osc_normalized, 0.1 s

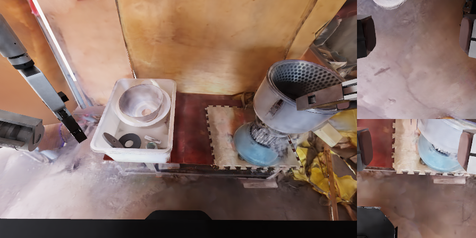R 380 -399 657, 56 3 -83, -1 -100 -5, 101. L 440 425 443, -9 -5 -100, -67 -74 9, 102. Base. Head 0 48. Camera 61 0 955, 66 0 -75, 1 -100 0

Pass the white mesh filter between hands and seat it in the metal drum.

[0.000, 0.000, 0.000, 0.000, 0.000, 0.000, -1.00, 0.000, 0.000, 0.000, 0.000, 0.000, 0.000, -1.00, 0.014, 0.027, 0.001, 0.000, 0.000]
